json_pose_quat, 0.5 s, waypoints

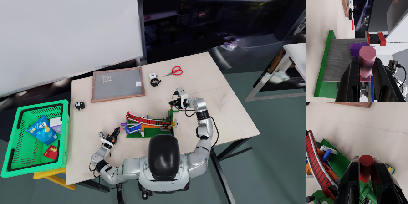R 397 -61 151, 37 68 -63, 56 -71 -44, 15. L 266 263 73, 88 -47 0, -1 -2 100, 14. Camera -153 31 1095, 51 2 -86, -1 -100 -2
{"right": {"position": [0.397, -0.061, 0.151], "rotation": [0.319, -0.877, -0.212, -0.291], "gripper": 0.015}, "left": {"position": [0.266, 0.263, 0.073], "rotation": [0.601, 0.611, 0.359, 0.370], "gripper": 0.014}}

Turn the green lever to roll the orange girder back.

{"right": {"rotation": [0.319, -0.877, -0.213, -0.290], "gripper": 0.013}, "left": {"position": [0.264, 0.253, 0.073], "rotation": [0.612, 0.612, 0.354, 0.354], "gripper": 0.000}}
